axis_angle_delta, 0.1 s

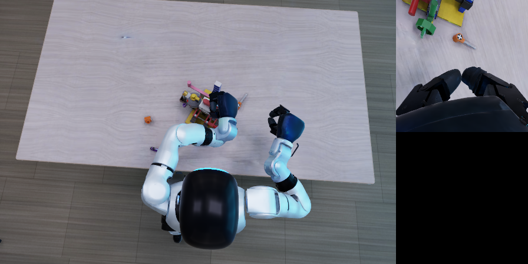R 281 -229 189, 49 31 -81, 87 -25 43, 0, tips -14 87 123, -12 93 121, -51 51 54. L 331 -18 160, 31 64 -70, 89 -45 -2, 11, tips 0 73 125, 1 90 129, 43 43 56. Camera 31 27 996, 23 1 -97, 3 -100 0

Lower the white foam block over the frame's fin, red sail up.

right position: 0.0 0.0 0.0; thumb: 0.0 0.1 0.0; index: 0.0 0.1 0.0; middle: 0.0 0.0 0.0
left position: 0.1 -0.4 0.3; rotation: -0.27 -0.88 -0.40 1.2; gripper: 0.0; thumb: 0.0 -0.1 0.0; index: 0.0 0.0 0.0; middle: 0.0 0.0 0.0
